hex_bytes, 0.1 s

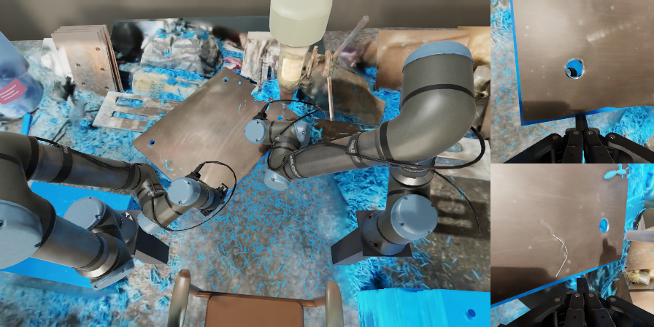R 147 969 615, 43 78 47, 52 -63 58, 1. L -110 975 337, 22 94 25, 63 -34 70, 1. Camera 1005, -2 89 45, 100 2 0

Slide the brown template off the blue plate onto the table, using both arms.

811802807800800800FFF80B807800800800800FFF
